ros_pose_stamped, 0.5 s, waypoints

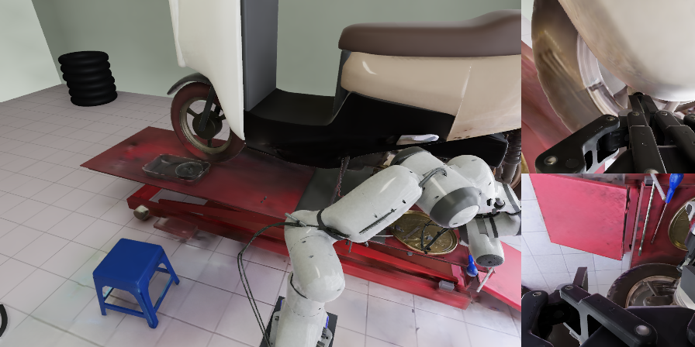R 348 -382 397, 49 1 -87, 0 100 2, 89. L 644 -164 182, 100 0 -1, 1 -74 67, 8. Camera -527 258 900, 78 31 -54, 37 -93 0
right_pose: {position: {x: 0.3479, y: -0.3822, z: 0.3971}, orientation: {x: 0.002, y: 0.968, z: 0.008, w: 0.253}}
right_gripper: {position: 0.0888}
left_pose: {position: {x: 0.6435, y: -0.1637, z: 0.1816}, orientation: {x: 0.664, y: 0.256, z: 0.657, w: 0.250}}
left_gripper: {position: 0.0082}

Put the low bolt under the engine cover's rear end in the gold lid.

left_pose: {position: {x: 0.6403, y: -0.1653, z: 0.1850}, orientation: {x: 0.539, y: 0.460, z: 0.537, w: 0.458}}
left_gripper: {position: 0.0000}
